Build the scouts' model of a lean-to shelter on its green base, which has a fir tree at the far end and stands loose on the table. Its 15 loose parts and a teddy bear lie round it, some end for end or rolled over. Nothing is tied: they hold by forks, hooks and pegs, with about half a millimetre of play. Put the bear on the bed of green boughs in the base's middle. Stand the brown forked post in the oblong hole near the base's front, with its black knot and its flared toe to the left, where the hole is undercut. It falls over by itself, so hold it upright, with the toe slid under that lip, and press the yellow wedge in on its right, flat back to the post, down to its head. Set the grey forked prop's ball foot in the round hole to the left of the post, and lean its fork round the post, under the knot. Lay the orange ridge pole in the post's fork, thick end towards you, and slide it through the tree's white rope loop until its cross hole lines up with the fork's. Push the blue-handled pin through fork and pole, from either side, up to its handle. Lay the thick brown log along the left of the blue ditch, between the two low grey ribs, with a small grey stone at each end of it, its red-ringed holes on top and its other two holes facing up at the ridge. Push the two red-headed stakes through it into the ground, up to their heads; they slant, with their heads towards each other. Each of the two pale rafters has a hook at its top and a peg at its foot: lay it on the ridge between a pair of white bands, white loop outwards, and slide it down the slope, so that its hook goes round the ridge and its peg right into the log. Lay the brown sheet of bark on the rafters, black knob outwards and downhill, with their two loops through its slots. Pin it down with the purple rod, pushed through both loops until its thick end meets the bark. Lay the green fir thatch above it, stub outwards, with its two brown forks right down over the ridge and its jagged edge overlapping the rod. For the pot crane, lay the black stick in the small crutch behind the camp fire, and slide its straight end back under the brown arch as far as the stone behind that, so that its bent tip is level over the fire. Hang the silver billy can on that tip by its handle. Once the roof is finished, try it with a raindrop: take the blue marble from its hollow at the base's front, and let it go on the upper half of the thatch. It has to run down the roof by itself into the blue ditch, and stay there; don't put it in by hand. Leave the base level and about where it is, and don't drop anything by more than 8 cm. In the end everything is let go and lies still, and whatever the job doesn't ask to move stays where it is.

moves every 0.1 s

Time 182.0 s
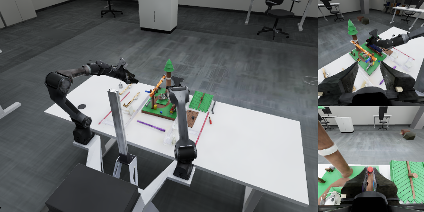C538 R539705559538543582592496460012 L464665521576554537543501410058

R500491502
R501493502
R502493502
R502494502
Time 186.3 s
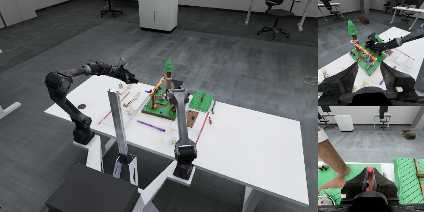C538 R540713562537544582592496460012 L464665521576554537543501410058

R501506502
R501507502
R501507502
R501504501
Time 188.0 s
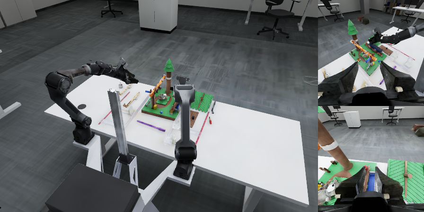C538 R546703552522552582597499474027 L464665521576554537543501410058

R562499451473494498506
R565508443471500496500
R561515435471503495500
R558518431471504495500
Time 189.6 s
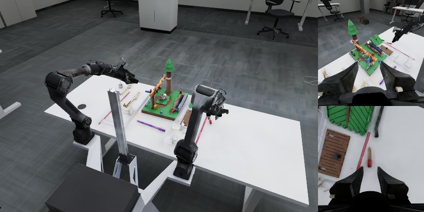C538 R584719495508596528599494492038 L464665521576554537543501410058

R496503498
R496503498
R495503498
R495503498
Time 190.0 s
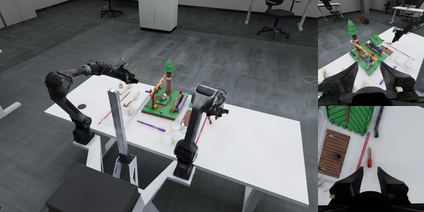C538 R583719495508596528599494491038 L464665521576554537543501410058

R496502498
R497502499
R498501499
hold
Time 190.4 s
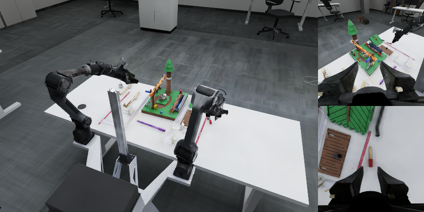C538 R583719494507596528600495491038 L464665521576554537543501410058

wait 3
R500508503
R500514505
R500517506
R500514507
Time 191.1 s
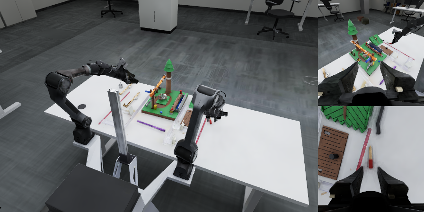C538 R583724495506596527599496491038 L464665521576554537543501410058

R500512507
R500510506
R500508506
R500508506
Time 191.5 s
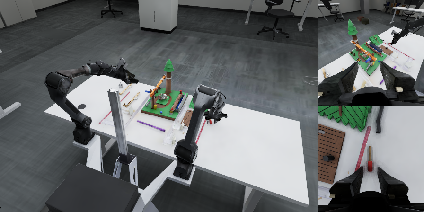C538 R583728496506596527599496491038 L464665521576554537543501410058

R500505505
R500504505
R500504506
R500503505501499499483
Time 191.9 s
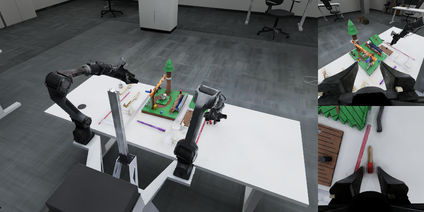C538 R583730496506596526599496491034 L464665521576554537543501410058

R500501505501499499483
R500499504501499499490
R501498504
R501498504
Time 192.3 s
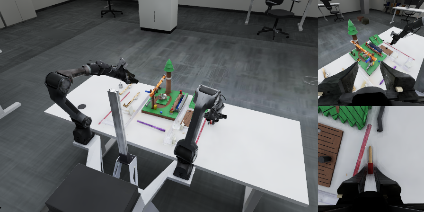C538 R583730496506596527600496491021 L464665521576554537543501410058

R501498504
R501498504
R501498504500499499480
R500499503500499500480
R500499501500500500489
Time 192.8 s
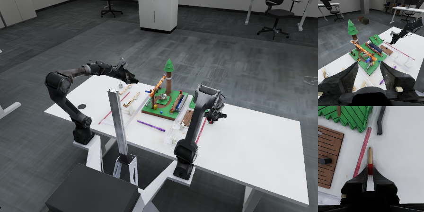C538 R583729498507596528600495492012 L464665521576554537543501410058

R500500499500500500489
R499500498499500500489
R499500499
R499500499
hold
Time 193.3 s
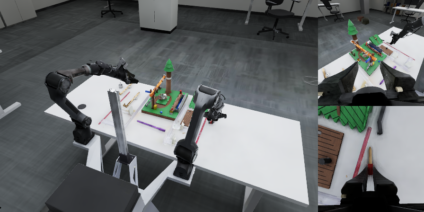C538 R583730497507596527600495492012 L464665521576554537543501410058

hold
R499489499
R499478499500499500490
R490465502499490497490
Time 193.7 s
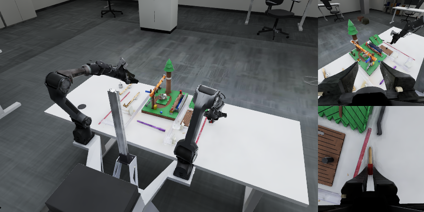C538 R583726497507596527600495493012 L464665521576554537543501410058

R482457506498482494490
R471456508496472490490
R465457507494465488490
R463458503493461485490
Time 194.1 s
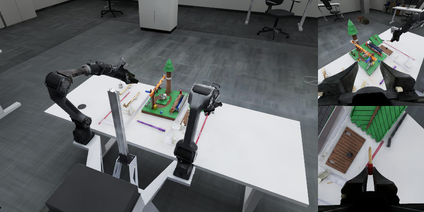C538 R574712500509596525596485523012 L464665521576554537543501410058

R463458500493460483490
R466456496492460481490
R468455493492461480490
R473457491491462479490
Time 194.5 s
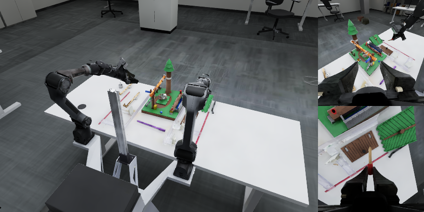C538 R562698500517596523572472564012 L464665521576554537543501410058

R476459490491463477490
R481466493490465475490
R485471496490466473490
R488479503491467472490
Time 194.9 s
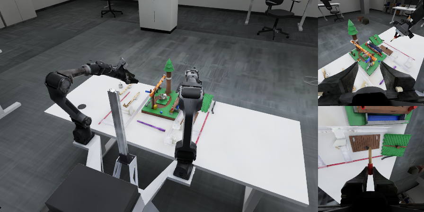C538 R554688499533591523532466588012 L464665521576554537543501410058

R490484508491467471490
R489491516492467471490
R487495522493468470490
R482504529494467471490
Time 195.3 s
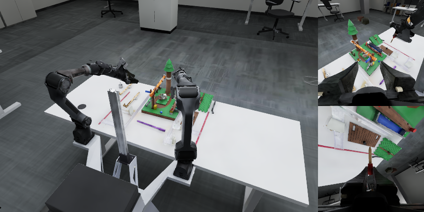C538 R549685504551580532486471595012 L464665521576554537543501410058

R477510535495466472490
R469515538495464473490
R464519537495463474490
R458520534495464475490
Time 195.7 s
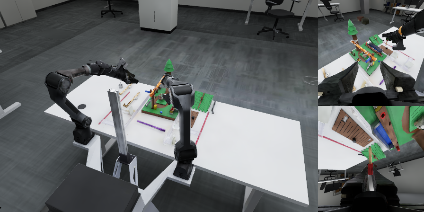C538 R538690516556566550444486582012 L464665521576554537543501410058

R455519531495465477490
R459519524496470481490
R465519517497475485490
R478521508498484490490
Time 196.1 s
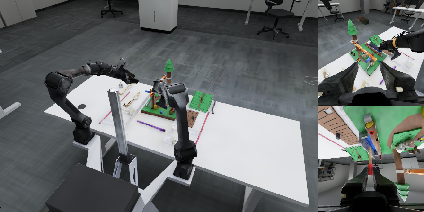C538 R524696523549558565419501559012 L464665521576554537543501410058

R489522502498491494490
R495518498499497497490
R497514498
R498509498
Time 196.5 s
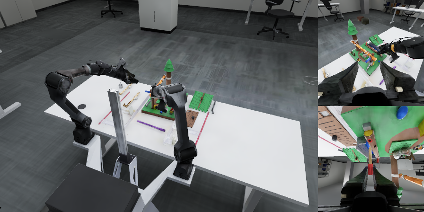C538 R522701523548556567417505556012 L464665521576554537543501410058

R499506499
R499504499
R500504499
R500504499
R500504499
